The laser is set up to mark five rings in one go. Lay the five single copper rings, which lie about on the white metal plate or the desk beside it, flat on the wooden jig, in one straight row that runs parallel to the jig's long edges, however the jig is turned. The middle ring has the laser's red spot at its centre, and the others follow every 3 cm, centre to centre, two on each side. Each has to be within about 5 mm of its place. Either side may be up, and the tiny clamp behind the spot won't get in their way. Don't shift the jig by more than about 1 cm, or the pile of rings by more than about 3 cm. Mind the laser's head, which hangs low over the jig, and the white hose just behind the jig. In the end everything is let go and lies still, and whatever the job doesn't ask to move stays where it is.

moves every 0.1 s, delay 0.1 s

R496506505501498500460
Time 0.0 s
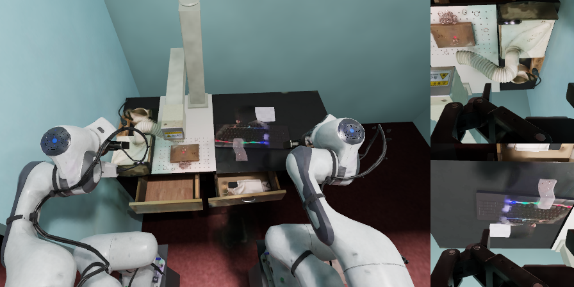C556 R584694375497589545400500494088e578647226 L406686369495585552400496497088e425649217

R491513509501497500460
R484522517502494500460
R477530524502492500463
R478528523502492500478
R476529524502492501487
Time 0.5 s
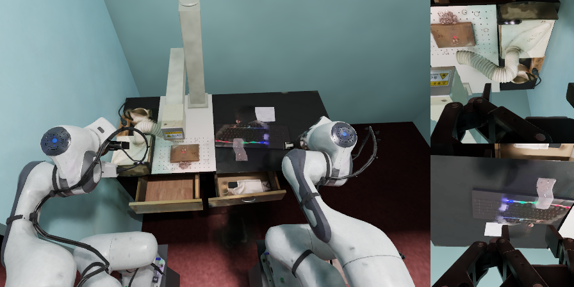C556 R581700378496588547400501491042e580645228 L406686369495585552400496497088e425649217

R475530525502492501500
R472532526503491502500
R470534526502491502500
R469535526502491502500
R469535526502492502500
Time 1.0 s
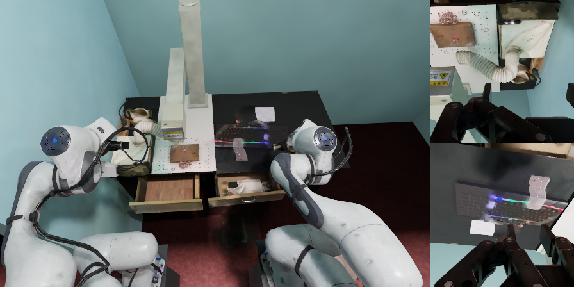C556 R572712386492587550402502482035e584637238 L406686369495585552400496497088e425649217

R468535526502492502500
R468536526502493502500
R468536525502493502500
R468536525502493502500
R468536524502494502500
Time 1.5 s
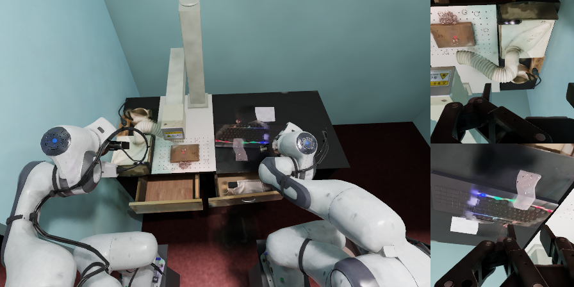C556 R560725394487585552403501474035e586627257 L406686369495585552400496497088e425649217

R469536524502495502500
R468535524502495501500
R468534525502496501500
R467533526502496500500
R467533526502497500500
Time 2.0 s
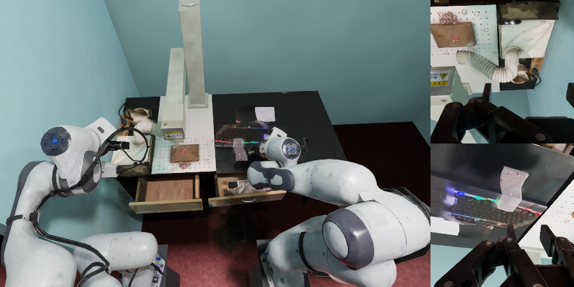C556 R547739400481583553405499467035e583621282 L406686369495585552400496497088e425649217

R466533526502498500500
R466533525502499500500
R464532524503500500500
R463532523503501500500
R463532522504501499500
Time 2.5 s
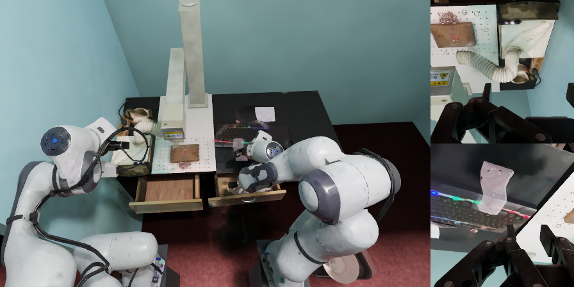C556 R534750406478581554406498465035e573622304 L406686369495585552400496497088e425649217

R462533521503501499500
R461533519503501499500
R458533517503502500500
R457531516503503501500
R457530515503504501500
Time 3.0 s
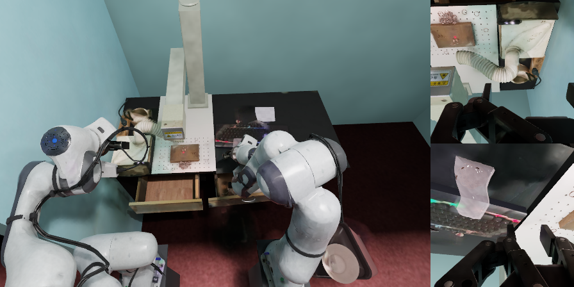C556 R521761409479580556406500466035e553629315 L406686369495585552400496497088e425649217

R456529514503505501500
R456528513504505501500
R457526511504506501500
R462523510504506501500
R472516508503505501500
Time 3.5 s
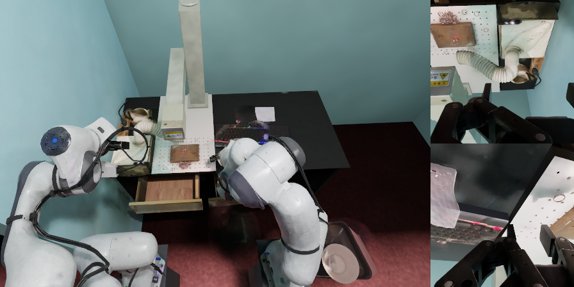C556 R506771411482579559405501470035e535638319 L406686369495585552400496497088e425649217

R477512508503504501500
R482509507502505502500
R484507506502505502500
R485507505502505502500
R486507503501504501500
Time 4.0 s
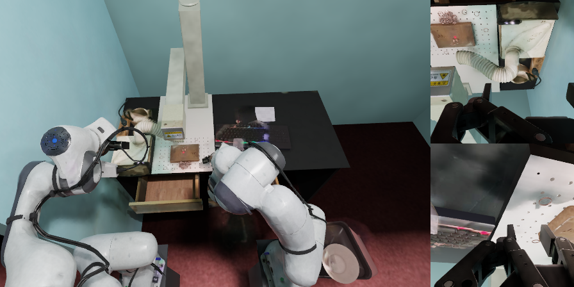C556 R497776413484578561404501473035e526645317 L406686369495585552400496497088e425649217

R490505503501503501500
R491505502501503501500
R492505502500504501500
R491505502500504501500
R489506502500504501500
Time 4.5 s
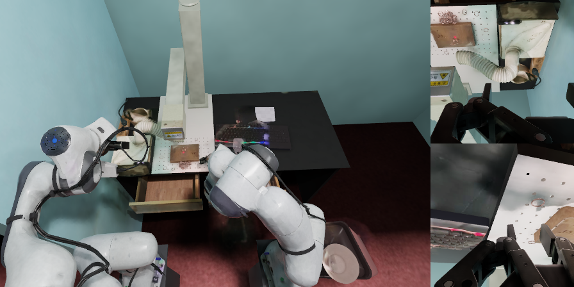C556 R495777413484577562403501474035e523647316 L406686369495585552400496497088e425649217

R491505501500504501500
R494504501500503500500
R497503501
R499501502
R500500502501503501500
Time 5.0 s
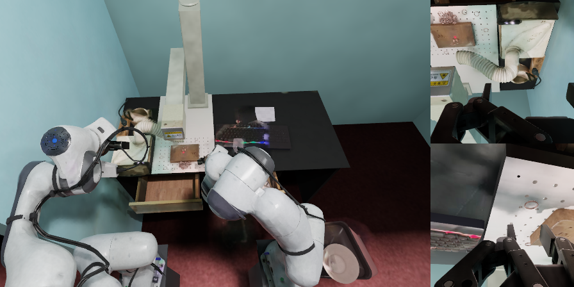C556 R492779413485577562403501475035e520649315 L406686369495585552400496497088e425649217

R500500502501503501500
hold
hold
hold
hold
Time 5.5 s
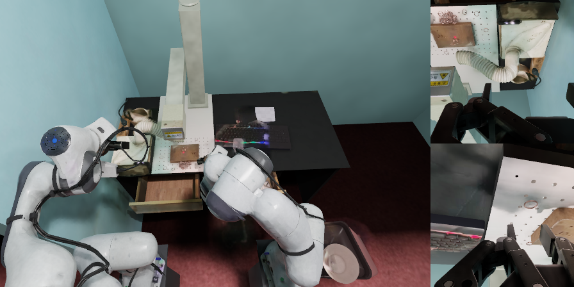C556 R492779413485577563403500477035e520649315 L406686369495585552400496497088e425649217

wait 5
R498503501
R496507502
R494511503
R492515503
R492518502
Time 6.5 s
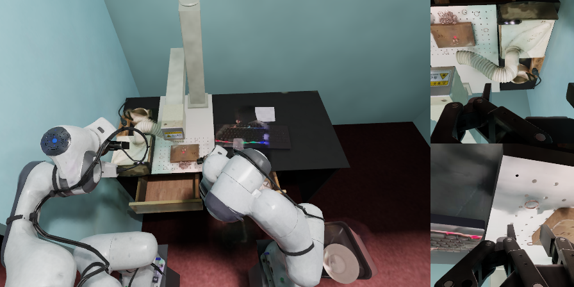C556 R492780414486576563403500478035e518651315 L406686369495585552400496497088e425649217

R494519502
R496515502
R497513503
R498511503
R498509503
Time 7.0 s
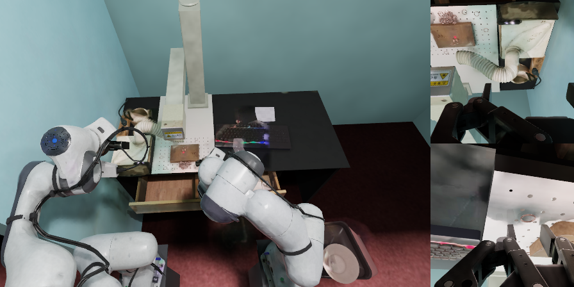C556 R490786413487577563403501478035e515656316 L406686369495585552400496497088e425649217

R498508503
R499506503
R499505503
R499504502
R499504502
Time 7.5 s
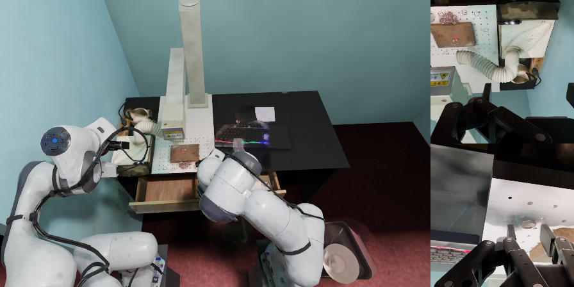C556 R490788414487577563403501478035e514657317 L406686369495585552400496497088e425649217

R499504502
R499503502
R500503502
R500503501
R500503501e499503503
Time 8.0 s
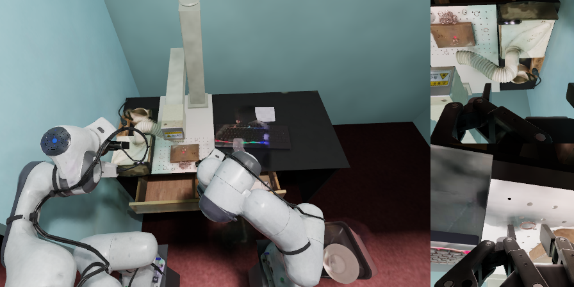C556 R489788414486577563403501478035e514658317 L406686369495585552400496497088e425649217

R500503501
R500503500
R500503500
R500503500
R500503499
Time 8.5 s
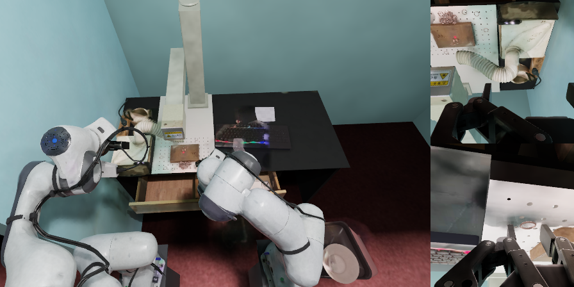C556 R489788414486576564402499479035e514658317 L406686369495585552400496497088e425649217

R500503499
R501503499
R501503499
R501503499
R501503499
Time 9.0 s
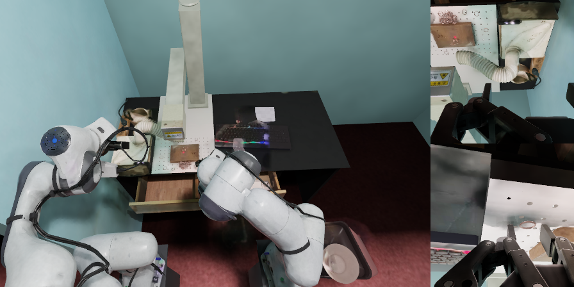C556 R489788414485576563402499478035e514658318 L406686369495585552400496497088e425649217

R501503499499500499465
R501503499499500499465
R501503499499500499466
R503504498499500499481
R503504498498500499483
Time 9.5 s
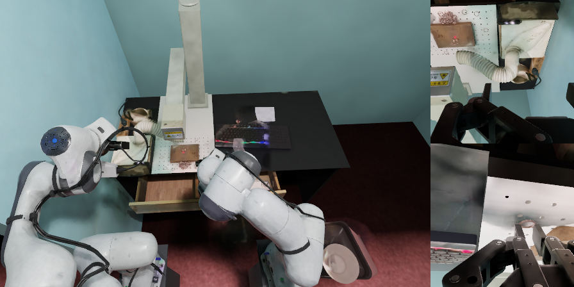C556 R489788415485576563403499477017e514658318 L406686369495585552400497497088e425649217

R503504498498500499483
R503504498499500499483
R503504498
R503504498
R503504498
R503504498
R503504498
R503504498
R503504498
R503504498
R503504498
R503504498
R503504498
R503504498
R503498497
R502491496
R500483497
R497474497
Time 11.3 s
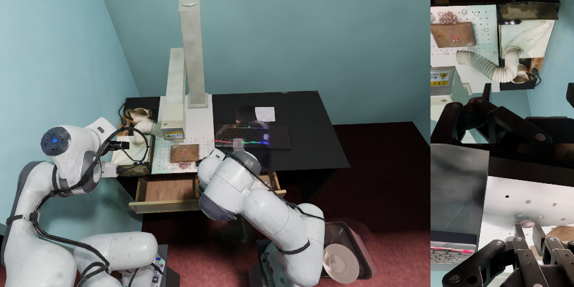C556 R489788415485576563403499477017e514658317 L406686369495585552400497497088e425649217

R483466498501498499490
R469459497502496500490
R457464497502495501490
R452472498503495501490
R460480499503496501490
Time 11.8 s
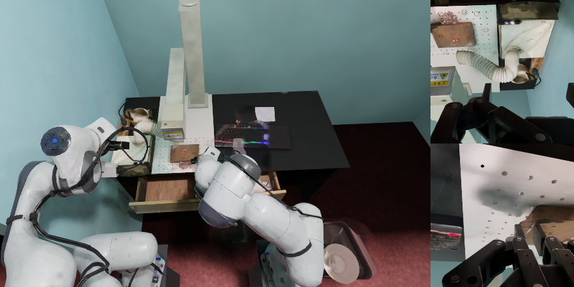C556 R480781416482574565404500474017e513657313 L406686369495585552400497497088e425649217

R461486502504497500490
R461490506505497500490
R465492507505497499490
R461494508506496500490
R458493509507496500490
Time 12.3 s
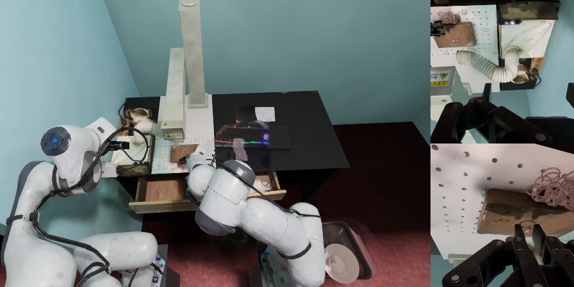C556 R463778415476571566406499467017e509660308 L406686369495585552400497497088e425649217

R463493509506497500490
R459492510506497500490
R459492511506497500490
R465492511505498501490
R470493514505499501490
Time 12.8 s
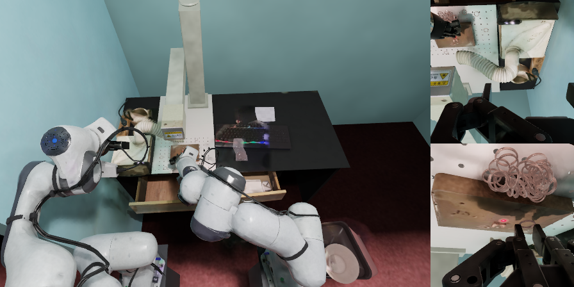C556 R450779417472568568407499462017e505667307 L406686369495585552400497497088e425649217

R476494516504500500490
R481494516503500500490
R486495516
R490495515
R494495514
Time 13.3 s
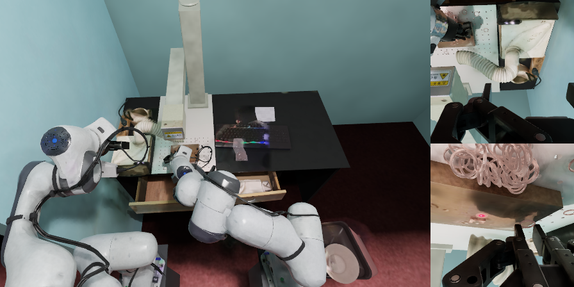C556 R443780420470565569409501460017e502673307 L406686369495585552400497497088e425649217

R495496512
R495496510
R495497508
R495497506
R495496505
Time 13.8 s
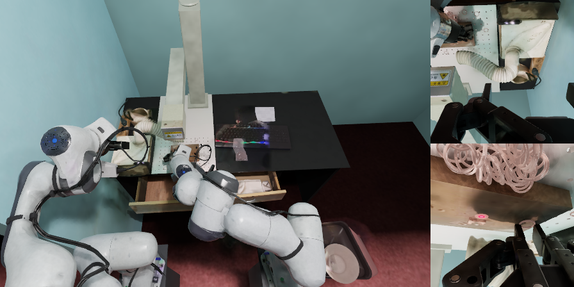C556 R442782424470565570409502459017e502676309 L406686369495585552400497497088e425649217

R495496504
R496496503
R497497503
R498498502
R498498502
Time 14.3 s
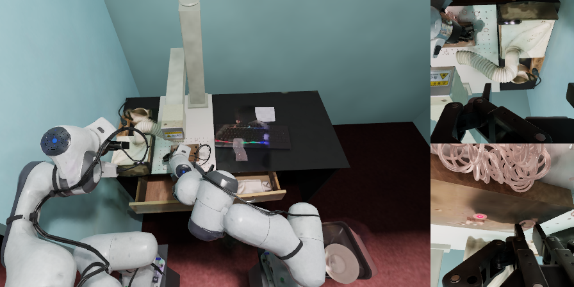C556 R441782424470565570409502459017e501677309 L406686369495585552400497497088e425649217

R498498502
R498498502
R498498502
R498498502
R498498501
R498498501
R499498500
hold
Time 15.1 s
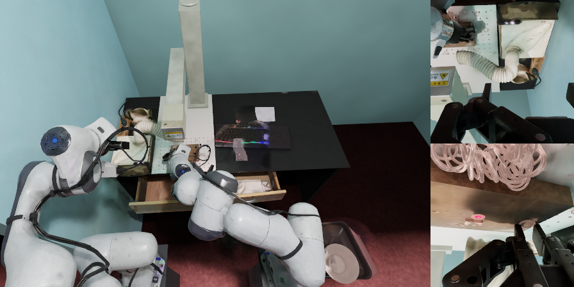C556 R440782425470565570408499462017e501677310 L406686369495585552400497497088e425649217

hold
hold
hold
R500498500500500500518
R500498500500500500518
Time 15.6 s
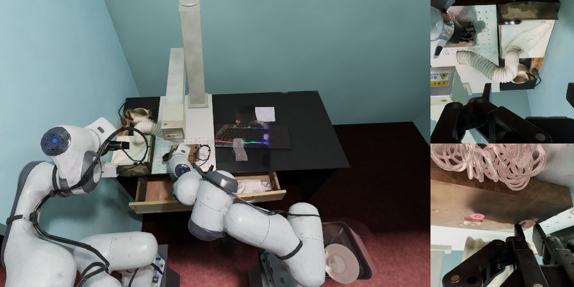C556 R440782425470565570408500461017e501677310 L406686369495585552400497497088e425649217

R500498500500500500518
R500498500500500500511
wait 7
R502493498
R503486496
R499485490501497500500
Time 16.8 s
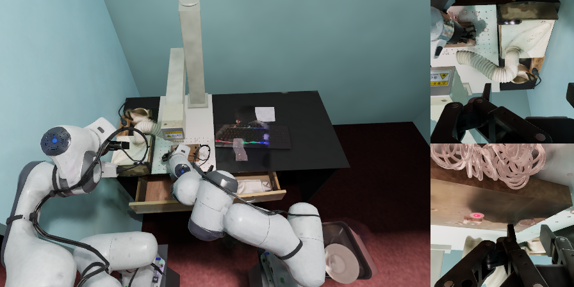C556 R440782425470564570408500461035e501677310 L406686369495585552400497497088e425649217

R496485484501495500500
R487492478500491500500
R478498473499489500500
R472504473497487499500
R470506478496486498500
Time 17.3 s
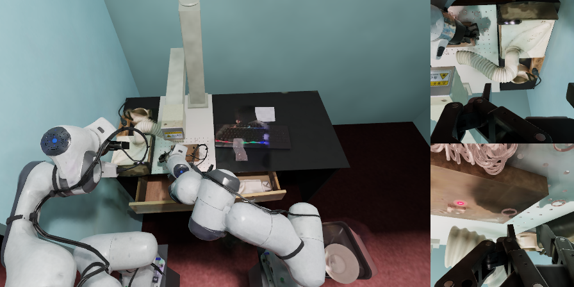C556 R435779420465564568411501454035e503674310 L406686369495585552400497497088e425649217

R473507488494487497500
R476507497492489496500
R482508505491491495500
R486508509491492495500
R491506506494495496500
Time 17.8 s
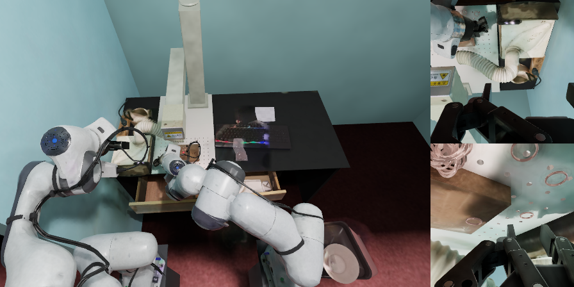C556 R426782417461572557418500442035e506672317 L406686369495585552400497497088e425649217

R494508504495496497500
R494511500496496497500
R494511496497496498500
R495511498497497498500
R497512499498497498500
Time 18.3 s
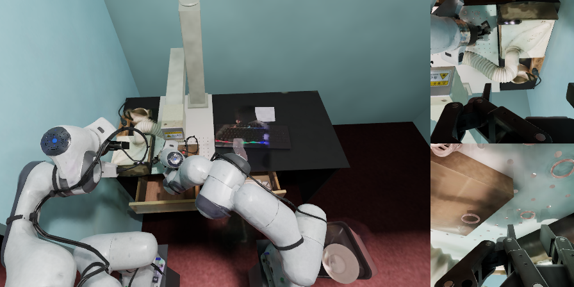C556 R424784419461576552420500440035e509672323 L406686369495585552400497497088e425649217

R497513500498497498500
R497513500499498498500
R497513500
R497513500
R497513499
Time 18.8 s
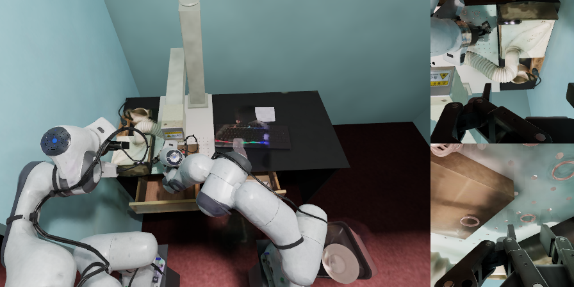C556 R424785419462578550420500440035e510672325 L406686369495585552400497497088e425649217

R497513499
R497513499
R497512500
R497511500
R497511500
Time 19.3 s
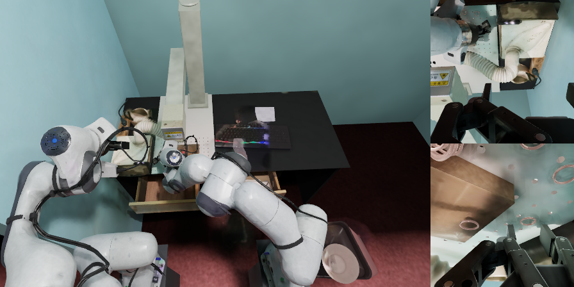C556 R424786419462578550420500440035e510673325 L406686369495585552400497497088e425649217

R497510500
R497510500
R498509500
R498506501
R498503501
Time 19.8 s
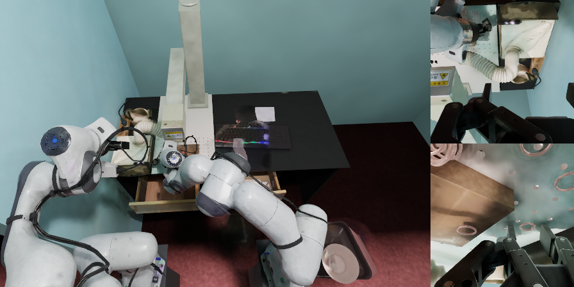C556 R424788419462578550421501438035e509674326 L406686369495585552400497497088e425649217

R500502499
R500502498
R501502498
R501502498
R501502498499499500465
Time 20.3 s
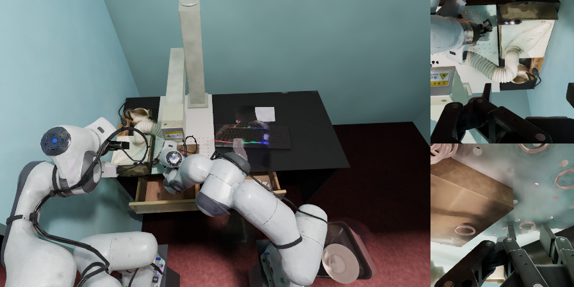C556 R423788420462578550421500439035e509675326 L406686369495585552400497497088e425649217

R501502498500499500465
R501502498499500500466
R504503499499500499481
R504503500499500499483
R504503500499500499483
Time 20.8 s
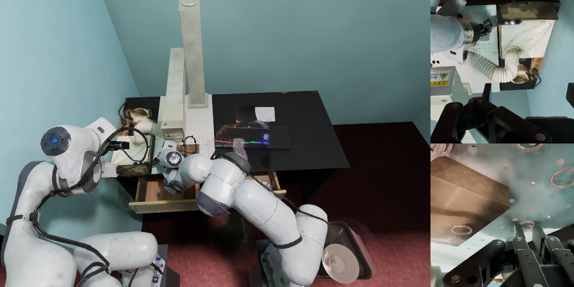C556 R422788419461577550421500438017e509675326 L406686369495585552400497497088e425649217

R504503500499500499483
R504503500
R504503500
R504503499
R504503499
R504503499
R504503499
R504503499
R504503499
R504503499
R504503499
R504503499
R504503499
R505497499500500500490
R505491499501500500490
R507485496504500502490
R508480494506500504490
R513475490510501506490
R516470486512502508490
R529471487511505507490
R541473491509507506490
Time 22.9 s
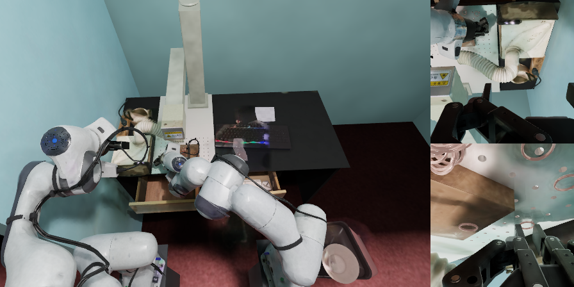C556 R425785418455570556422500437017e508674323 L406686369495585552400497497088e425649217

R544475496507508504490
R549476502504509502490
R549477505501509501490
R544479505500509500490
R541480506499508500490
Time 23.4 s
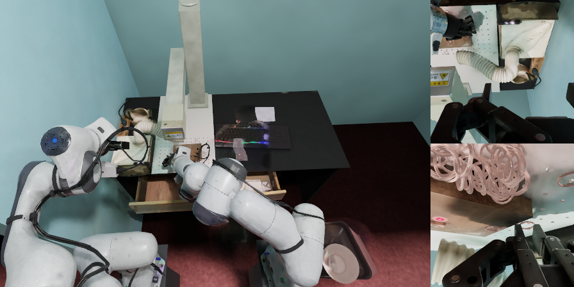C556 R438783418456565562418501442017e507673319 L406686369495585552400497497088e425649217

R537482506499507500490
R533484506499506500490
R524485508499504500490
R516485509499502500490
R509485507
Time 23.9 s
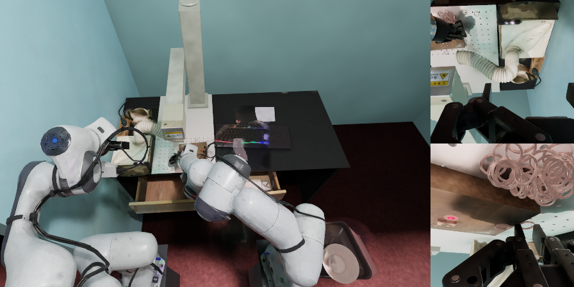C556 R448783422460566564415500447017e509669321 L406686369495585552400497497088e425649217

R505487506499499500490
R502489506
R501490505
R501492505499499499490
R501493504
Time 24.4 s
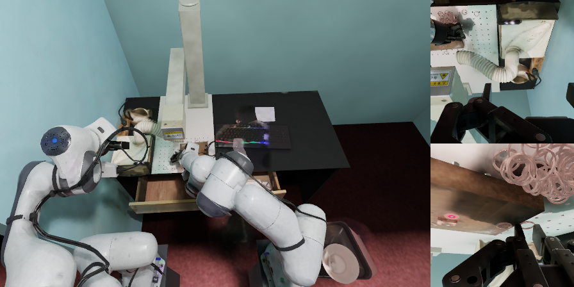C556 R448783423459566563416500446017e511669324 L406686369495585552400497497088e425649217

R501494503
R501494502
R501495502
R501496502
R501496502
R501496502
R501496501
R501496501
R501496501
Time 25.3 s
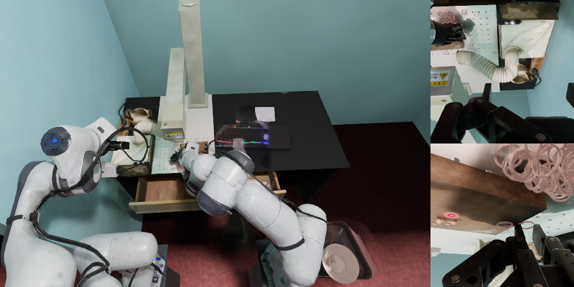C556 R448783424459567562416499445017e511669325 L406686369495585552400497497088e425649217

R501496501
R502496500
R502496500
R502496500
R501496500
